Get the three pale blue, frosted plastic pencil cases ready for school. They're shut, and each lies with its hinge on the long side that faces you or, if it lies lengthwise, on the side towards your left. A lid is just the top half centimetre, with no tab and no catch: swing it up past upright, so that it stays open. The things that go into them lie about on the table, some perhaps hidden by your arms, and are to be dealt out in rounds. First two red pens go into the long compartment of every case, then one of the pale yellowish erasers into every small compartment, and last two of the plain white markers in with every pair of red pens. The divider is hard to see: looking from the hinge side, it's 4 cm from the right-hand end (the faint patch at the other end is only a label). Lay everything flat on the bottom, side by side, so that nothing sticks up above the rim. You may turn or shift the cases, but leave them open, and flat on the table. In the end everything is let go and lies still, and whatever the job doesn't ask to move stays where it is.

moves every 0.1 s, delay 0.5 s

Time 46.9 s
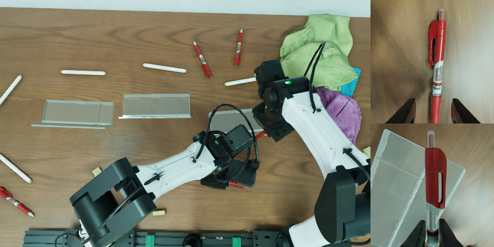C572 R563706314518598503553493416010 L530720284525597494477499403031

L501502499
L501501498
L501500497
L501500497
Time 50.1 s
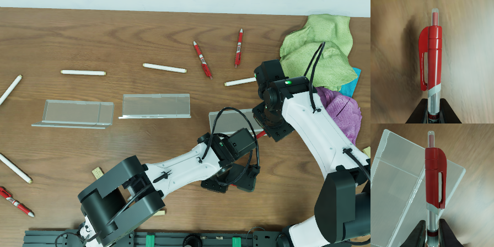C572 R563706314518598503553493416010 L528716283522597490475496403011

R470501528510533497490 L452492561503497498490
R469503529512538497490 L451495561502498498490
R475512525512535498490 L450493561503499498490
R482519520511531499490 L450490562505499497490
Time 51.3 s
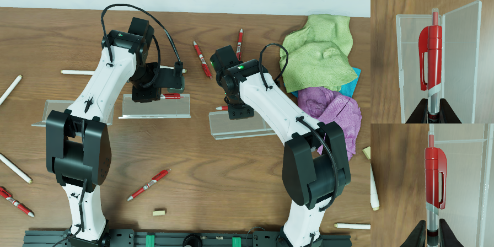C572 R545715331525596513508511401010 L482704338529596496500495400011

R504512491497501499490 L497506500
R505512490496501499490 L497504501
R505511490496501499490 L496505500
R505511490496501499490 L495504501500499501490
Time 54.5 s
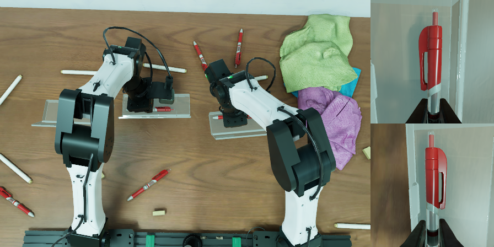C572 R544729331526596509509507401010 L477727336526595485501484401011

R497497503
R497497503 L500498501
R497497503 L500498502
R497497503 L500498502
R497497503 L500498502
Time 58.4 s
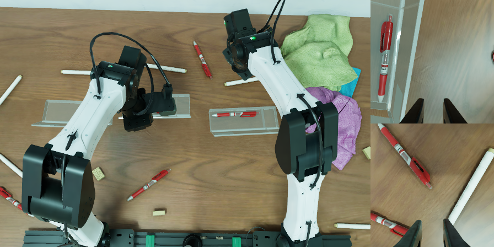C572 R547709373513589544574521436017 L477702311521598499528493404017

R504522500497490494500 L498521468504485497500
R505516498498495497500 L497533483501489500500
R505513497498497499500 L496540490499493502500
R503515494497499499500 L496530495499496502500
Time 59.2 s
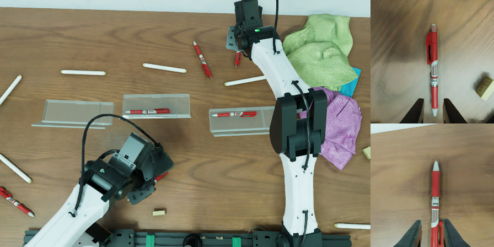C572 R549715391509582557599500484017 L478710279522596515558500419017

R504512494497500499500 L497507498500500500500
R504512494497500499500 L498506498
R504512494497501499500 L498505498
R504512494497501499500 L498504498
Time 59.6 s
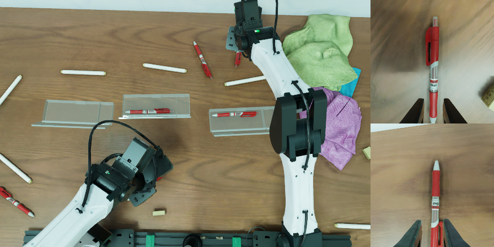C572 R549715391509582557599500484017 L477715278520597514560499420017

R504512494497500499500 L498504498
R504512494497500499500 L498504498
R504512494497500499500 L498504498
R504512494497501499500 L498504498
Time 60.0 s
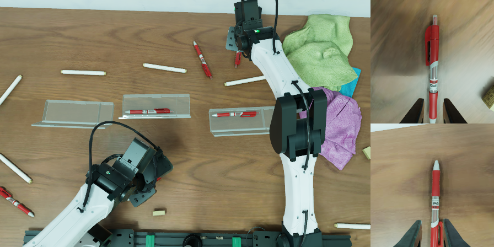C572 R549715391509582557599500484017 L477715278520597514560499420017

R504513494497501499500 L498504498
R504512494497500499500 L498504498
R504512494497500499500 L499502499
R504512494497500499500
R504512494497501499500
R504512494497501499500
R504512494497500499500
R504512494497500499500
R504512494497500499500
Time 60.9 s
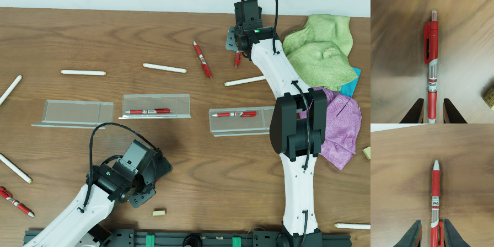C572 R549715391509582557599500484017 L476717278520597513560499420017

R504512494497501499500
R504512494497501499500
R504512494497500499500
R504512494497500499500
R504512494497500499500
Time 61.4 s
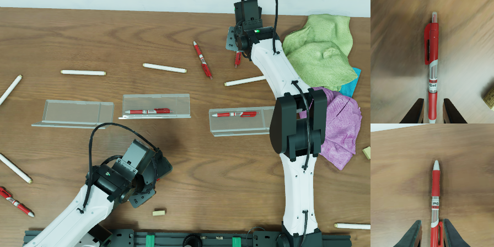C572 R549715391509582557599500484017 L477716278520597514560499420017

R504513494497500499500
R504512494497501499500
R504512494497501499500
R504512494497500499500
R504518497497501499515 L502505500500501500515
R504523499497502499515 L504509499500502500515
R504531504497503499507 L504518499499502500508
R504534509498505499500 L504526499498502501500
R507530513500506500500 L503530498497502502500
R510525514501506500500 L502529497496502502500
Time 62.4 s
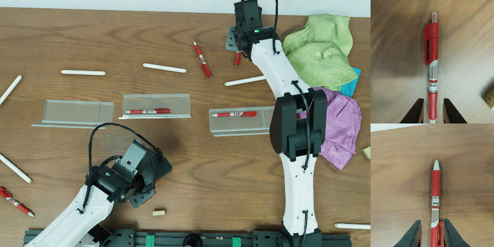C572 R549715391509582557599500484021 L477716278521597515559500420020

R510516512501504499500 L500522497497501502500
R508510509501502499500 L499515497497500502500
R505503505 L498508498
R502499503 L499505498
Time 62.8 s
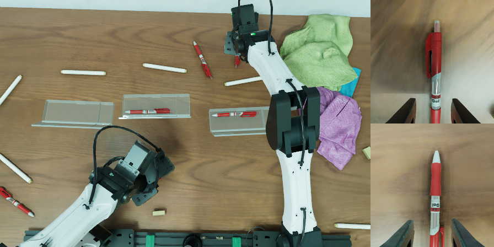C572 R549726393510584554599499483031 L479723280522596517558500419031

R502499502 L499503498
R503500501 L499503498
R505502500 L499503498
R506502500 L499503498
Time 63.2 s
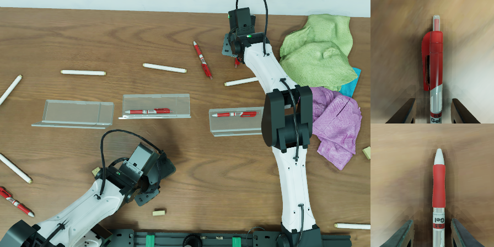C572 R549730395511584554598499483031 L479728280521597515558500419031

R506502500 L499503498
R506502500 L499503498
R506502500 L500503498
R506502500 L499503498
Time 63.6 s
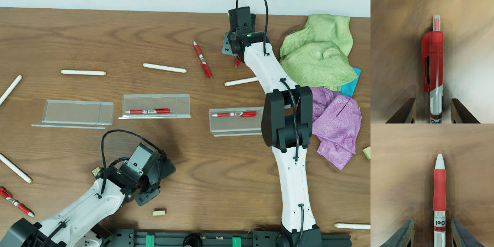C572 R549729395511583555598499482031 L479728280521597515558500419031

R504502500 L500502499
R503502500
R502502500 L500502499
R501502500
hold
L499501498
L499501498
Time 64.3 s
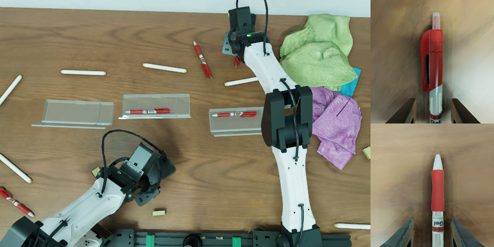C572 R549729396512583555598498482031 L478729280521597514558499419031

hold
hold
hold
hold
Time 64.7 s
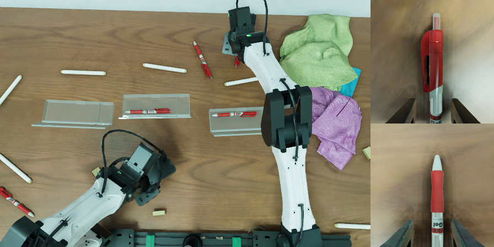C572 R550730396512583555598498481031 L479729280521597514558500419031

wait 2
R500500500500500501469 L500501499500499500469
R500500500500500501469 L500501499500499500469
R500500500500500501490 L500501499500500500490
R500500499500500501490 L500500500500500500490
R500500500500500501490 L501500500500500500490
R499476504504499501490 L503488504502500498490
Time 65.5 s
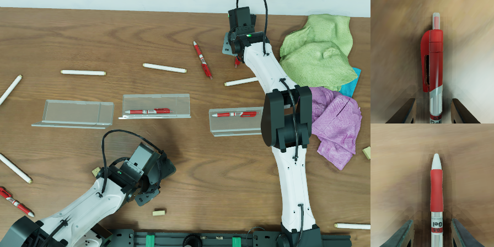C572 R550730396512583554598498481011 L478729280521597514558499419011

R498452508507499502490 L506475509504499497490
R501437502505495502490 L502456515504492497490
R503423497503491501490 L500439525506485496490
R501428479498478501490 L487427537507468495490
R497437465495467500490 L472423545507452496490
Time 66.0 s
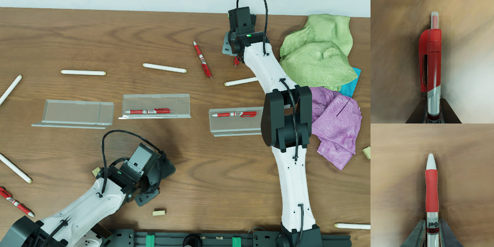C572 R550730396512583554598498481010 L478729279520597514558499419011

R492455445491454500490 L459437553505437497490
R487475433488444501490 L451453557504429497490
R483487426489437503490 L445473556502426497490
R482489425492433506490 L443484555503426497490
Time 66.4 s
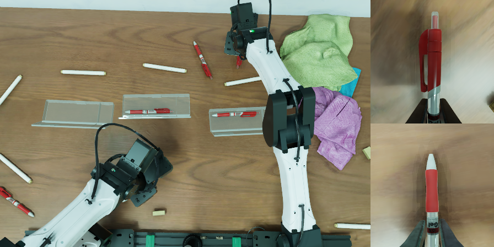C572 R551722392510586549599497486010 L475715280517598513567498426011

R481485425497431511490 L443488555505428497490
R480480427501430516490 L442488557507429497490
R479479427506431520490 L440488556508432498490
R479480427509431524490 L439488556509434499490
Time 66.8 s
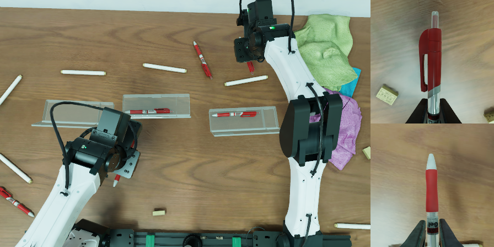C572 R551715373491593535595498530010 L460701296505598521599498485011

R480482435511438526490 L439489554510437500490
R482483444513445527490 L439490553510438501490
R485497462512460523490 L443496548510445501490
R487510474510472519491 L448502544510451502490
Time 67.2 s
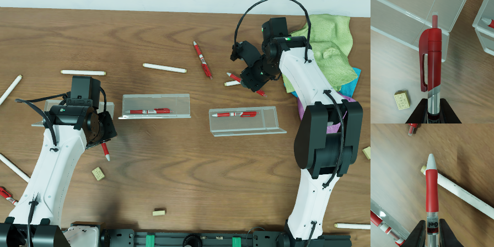C572 R548716349466594509559514579010 L442701312492598519584497554011

R490509485507483514490 L462519527507463502490
R492507489504490510490 L474532515504473502490
R494505492502495508490 L484536506502483501490
R495505492500497507490 L490539500500490501490
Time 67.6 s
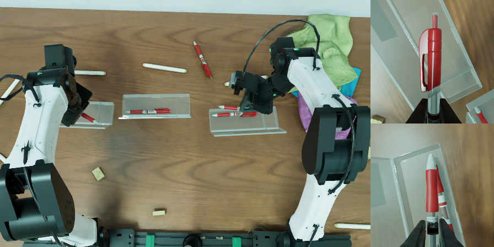C572 R545716330449585486507520598010 L425701329481597516539493592011

R494505491499498505490 L493529497499494501490
R492506490499498504490 L494518497499495501490
R493504490499498504490 L493508499500496502490
R494503490498498504491 L493505500501497502490
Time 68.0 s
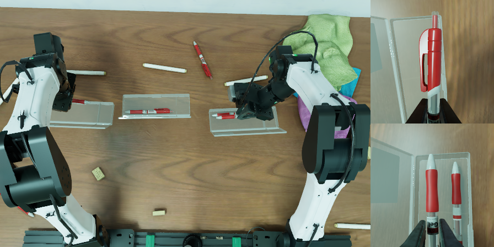C572 R543718328445582484493515599010 L416710336476596514510488599011

R495502491498498504491 L495506499
R495502492499499504490 L496506499500499500490
R495501493499499504491 L496504500
R495501492499498504491 L496504500
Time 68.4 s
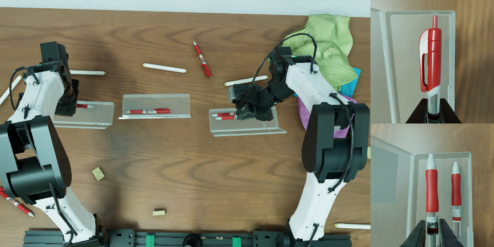C572 R543720328445582484492514599010 L416717336476596513507489599011

R495501492499498504490 L496504500
R494501493500499504490 L496503500
R494501493500499504490 L496503500
R495500492499499504490 L496503501
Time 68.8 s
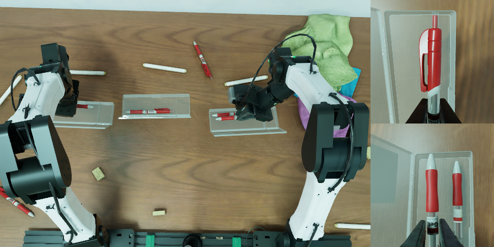C572 R543720328445582483492515599010 L416718335476596513507488599011

R495500492499498504491 L496503501
R495500492499498504491 L496503501
R495500493499499504491 L496503501
R495500493500499504491 L496503501
R495500493499499504491 L496502501
R495500492499498504491 L497500501
R495500493499499504490
R495500493500499504491
R494500493500499504491
R495500492499498504491
R495500492499498504491
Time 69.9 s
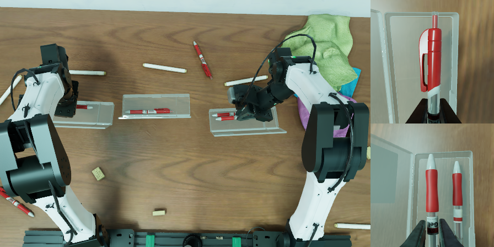C572 R543720328445582483492515599010 L415719335476596512506489599011

R495500493499499504491
R495500493500499504490
R495500493499499504491
R495500492499498504490
R494500493499498504491
R495500493500499504491
R495500494500499504491
R495500493499499504490
R494501496498501504491 L504502503
R494503500497504503491 L507504505
R494507497496503503491 L509509506500499500490
R495509494497502503491 L508512505500498500490
R494505495499500504491 L507514507
R495502494499500504491 L506514507
R495502492498500504491 L505513506
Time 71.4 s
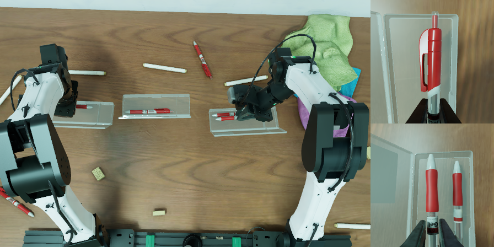C572 R543721328445582483493516598010 L415720336476596513506489599011

R495502492498500504491 L505511505
R495502492498500504491 L502507504
R494502492498500504491 L500505503
R495500494498500504491 L500503502
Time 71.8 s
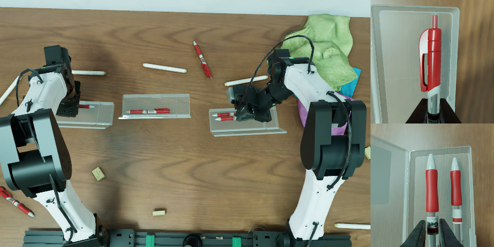C572 R543723328445582483495517598010 L416724337476596512504488599011

R496499496499500503491
R496499497
R497499498 L502500501
R497499497 L502500501
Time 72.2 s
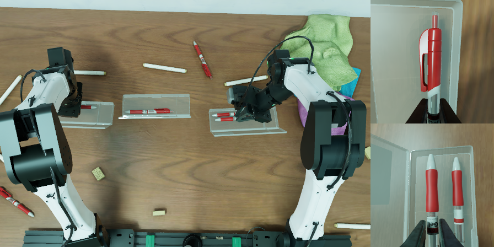C572 R543723328444581483495517598010 L416727338476596512504488599011

R497499497
R497499497
R497499497
R497499497
R497499498
R498499499
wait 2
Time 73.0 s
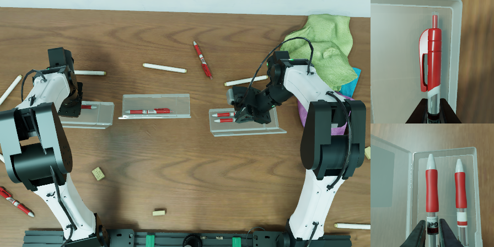C572 R542723327443580482495518598010 L416728338476596512504488599011

hold
R500505497498499499491
R500511495497499498491
R501514495496500498491
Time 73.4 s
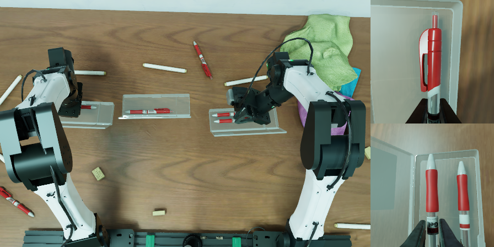C572 R542723327442579482495519598010 L416728338476596512504489599011

R501515494495500497491
R500512495496499498491
R500509497497499498491
R500506499
R501503501
R501502501
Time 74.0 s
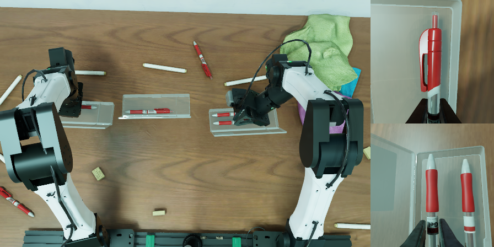C572 R542725325442579479495522597010 L416728338476596512504489599011

R501501502
R501501502
R501501502
R501501502
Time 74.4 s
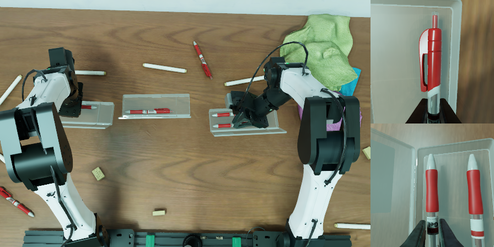C572 R542728324442578477494525597010 L416728338476596512504489599011

R501501502
R501501502
R501501502
R501501502
R501501502
R501501502
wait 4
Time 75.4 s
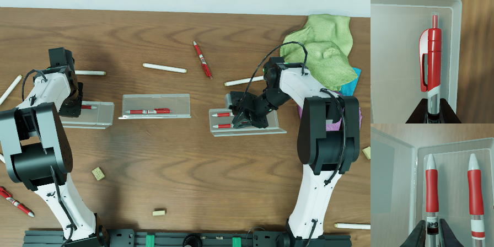C572 R542728324443579477494524597010 L416728338476596512504489599011

hold
hold
R500500500500501500514 L500499500500499500514
R500500500500501500507 L500500500500499500506
R500484506503501500500 L499481506503500501500
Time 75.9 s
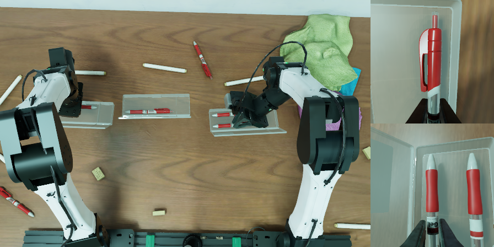C572 R542728325444579477494524597010 L416728338476596512504489599011

R499468511506500501500 L498464511506500502500
R497451516507504498500 L497446507506500502500
R495438518507508496500 L497433502506501502500
R487434533509519492500 L494431485504506501500
R481437546510528489500 L490437469501511500500
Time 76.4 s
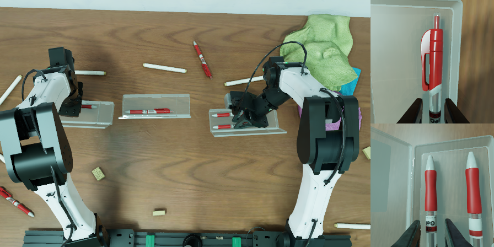C572 R542729325444579477494524597019 L416728339475596513504488599018

R476463555507539488500 L482455449498517499500
R475486560504547487500 L474471436497521499500
R476494560502554491500 L472489423495524499500
R476496562503557494500 L475499419494527499500
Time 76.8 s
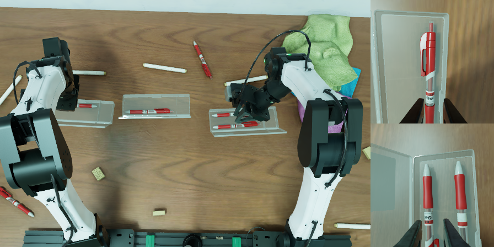C572 R541717330447583483500521598017 L416713339475596514506487599017

R478499562504558499500 L476502420494527499500
R480499563507559503500 L477502422496526500500
R485498557508553506500 L477502424497525501500
R489497549509547507500 L478502424498523501500
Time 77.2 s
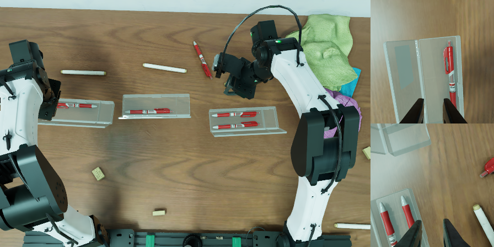C572 R531709351457589513538505592017 L407701321476596515520489597017

R498509532505535505500 L480504430498521502500
R503520518502525503500 L483506435498520502500
R506518508500516502500 L490518451499518500500
R506513503500510501500 L496530465499516498500
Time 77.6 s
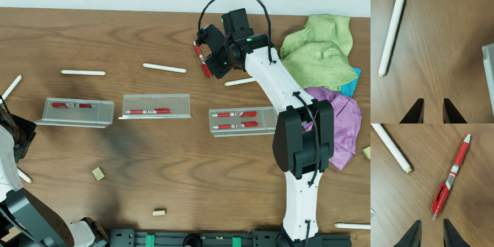C572 R521710372470586541579498562017 L395701294477596514537496593017

R504507499500505500500 L505538483500513496500
R504507497500503500500 L511543492501509495500
R502508495499501500500 L514533497502506495500
R500507494498500500500 L514522497502503495500
